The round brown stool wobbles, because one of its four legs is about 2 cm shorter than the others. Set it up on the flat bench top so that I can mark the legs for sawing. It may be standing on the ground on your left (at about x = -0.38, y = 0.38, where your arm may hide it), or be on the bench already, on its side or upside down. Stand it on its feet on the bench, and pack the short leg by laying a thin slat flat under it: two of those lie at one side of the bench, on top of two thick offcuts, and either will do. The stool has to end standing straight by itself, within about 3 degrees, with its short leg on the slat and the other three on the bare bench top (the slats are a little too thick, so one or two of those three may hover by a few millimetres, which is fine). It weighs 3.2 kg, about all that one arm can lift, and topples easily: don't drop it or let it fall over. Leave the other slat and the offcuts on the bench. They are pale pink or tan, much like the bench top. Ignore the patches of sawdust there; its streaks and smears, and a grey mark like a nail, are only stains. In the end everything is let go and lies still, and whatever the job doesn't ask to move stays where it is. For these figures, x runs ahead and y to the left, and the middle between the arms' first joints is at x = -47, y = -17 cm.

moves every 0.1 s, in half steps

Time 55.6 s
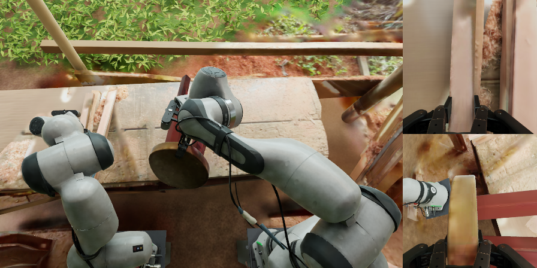C566 R480715320468589467519540590042e574636250 L345795376500594534600500502037e413660295

R455402560491518511490
R455404558493518511490
R457404558493518511490
R456404556491516511490
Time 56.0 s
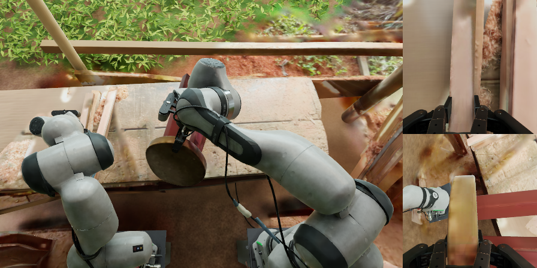C566 R477711324467588465521543588042e572636254 L345795376500594534600500502037e413660295

R459404557491516511490
R459402557491516511490
R459404557491518511490
R459404557491518513490
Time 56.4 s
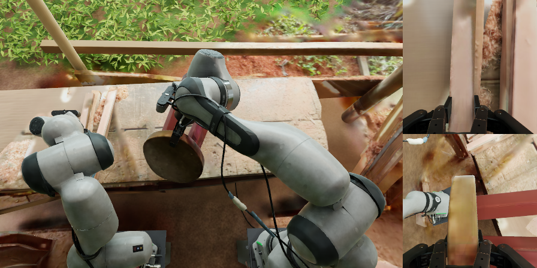C566 R475708328465586463524546586042e570637258 L345795376500594534600500502037e413660295

R459406557491518513490
R460406557491516511490
R462408553491516511490
R464412549493516511490
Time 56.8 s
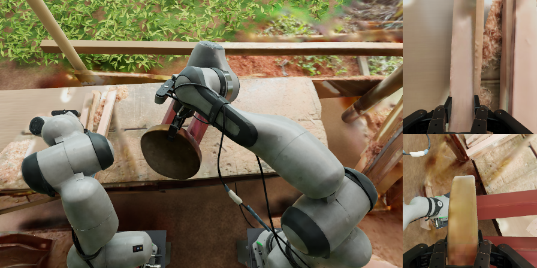C566 R473704332463585462526549583042e568639261 L345795376500594534600500502037e413660295

R467418540495514511490
R470424534497512510490
R473428529497510510490
R475428527497510510490
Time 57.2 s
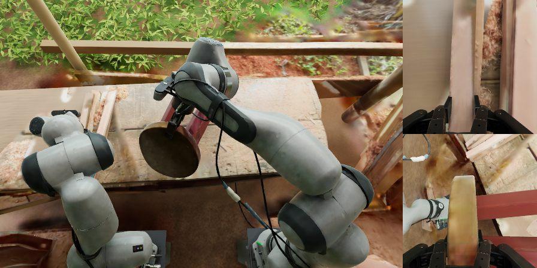C566 R472703334463584461527550582042e567639263 L345795376500594534600500502037e413660295

R475430527497510510490
R475430527499510510490
R477432523499510510490
R478436519499508510490
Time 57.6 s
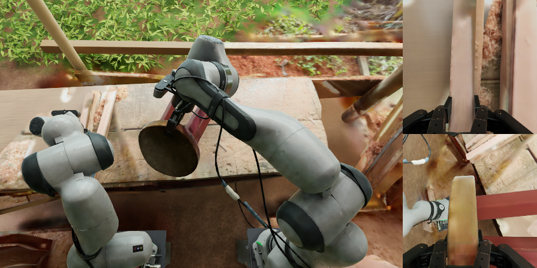C566 R472702335461584461528551582042e566640264 L345795376500594534600500502037e413660295

R480438517501508508490
R482440514501506508490
R483444510501506508490
R483444510501504508490
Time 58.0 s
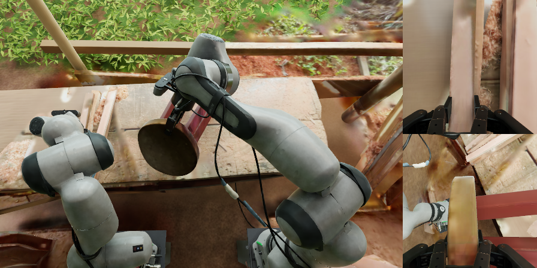C566 R471701336460583461528551581042e566640265 L345795376500594534600500502037e413660295

R483444508501504508490
R483446508501504508490
R483446508503504508490
R483446508503504508490
R483446508503504508490
R483446508503504508490
R483446508503504508490
R483446508503504508490
R483446508503504508490
R483446508503504508490
R500500500500500500490
hold
R503506494
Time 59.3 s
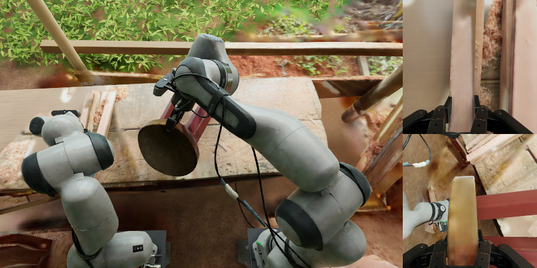C566 R471702335461583460528552581042e566640265 L345795376500594534600500502037e413660295

R504502498
R504502500
R504500502
R504498502
R504498502
R501496506
R497494508500506502490
R493490513498506502490
R488486518498508502490
R481480524496512502490
R474474531494514503490
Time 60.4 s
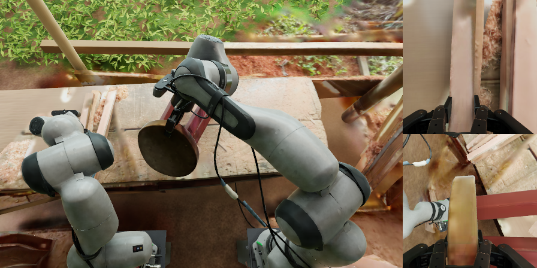C566 R471702335461583460528552581042e566640265 L345795376500594534600500502037e413660295

R468470538494516503490
R463466543492518503490
R461466545493518505490
R461464545493516505490
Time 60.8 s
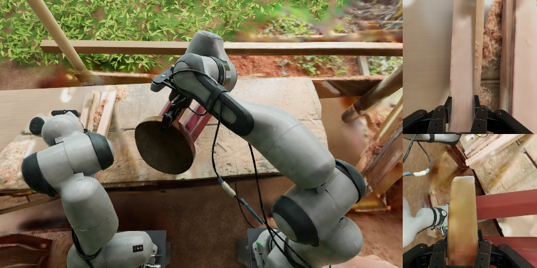C566 R468700338458582461532554578042e564641267 L345795376500594534600500502037e413660295

R461464545493516505490
R459462545491516505490
R457460545491518507490
R455458546491518507490
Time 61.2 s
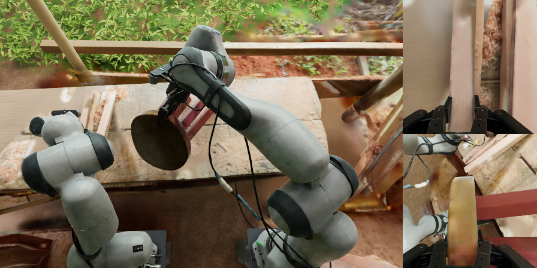C566 R465698343455581462536556575042e562643270 L345795376500594534600500502037e413660295

R453456548491518507490
R449454548491520509490
R448454551491522509490
R446452551493522511490
